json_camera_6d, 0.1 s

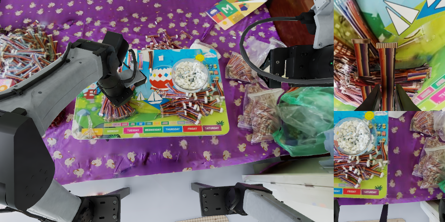R 247 -85 368, -7 -14 99, 100 -5 7, 98. L -155 -40 603, -1 32 95, 68 70 -23, 16. Camera 612, 3 -34 -94
{"right": {"position": [0.247, -0.085, 0.368], "rotation": [-0.043, -0.989, -0.141, 0.996, -0.053, 0.066], "gripper": 0.098}, "left": {"position": [-0.155, -0.040, 0.603], "rotation": [0.734, -0.642, 0.223, 0.679, 0.697, -0.230], "gripper": 0.016}}

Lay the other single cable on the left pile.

{"right": {"position": [0.246, -0.085, 0.368], "rotation": [-0.044, -0.989, -0.142, 0.996, -0.054, 0.066], "gripper": 0.098}, "left": {"position": [-0.152, -0.039, 0.606], "rotation": [0.746, -0.633, 0.206, 0.666, 0.708, -0.234], "gripper": 0.029}}
